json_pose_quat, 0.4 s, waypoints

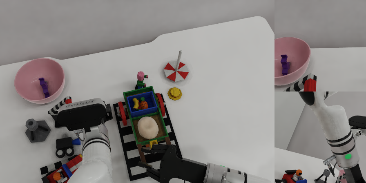R 267 8 155, 53 84 -11, 78 -43 45, 28. L 449 103 98, 77 -3 -63, -4 -100 0, 46. Camera 111 68 804, 45 -11 -89, -25 -97 0
{"right": {"position": [0.267, 0.008, 0.155], "rotation": [0.179, -0.551, -0.501, -0.643], "gripper": 0.028}, "left": {"position": [0.449, 0.103, 0.098], "rotation": [0.009, 0.903, -0.019, 0.429], "gripper": 0.046}}

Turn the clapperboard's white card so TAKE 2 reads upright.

{"right": {"rotation": [0.179, -0.551, -0.502, -0.643]}, "left": {"position": [0.468, 0.101, 0.083], "rotation": [0.011, 0.904, -0.017, 0.428], "gripper": 0.047}}
